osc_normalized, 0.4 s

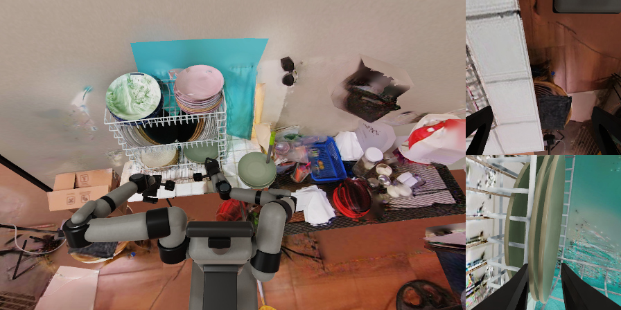R 490 88 75, 85 39 -36, 32 15 93, 28. L 294 335 84, -4 -1 -100, -100 -1 4, 89. Camera -173 -19 1220, 52 -2 -85, 0 -100 2

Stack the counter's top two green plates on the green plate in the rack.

[-0.175, -0.071, 0.048, 0.006, -0.022, 0.003, 0.14, 0.000, 0.000, 0.000, 0.000, 0.000, 0.000, -0.99]
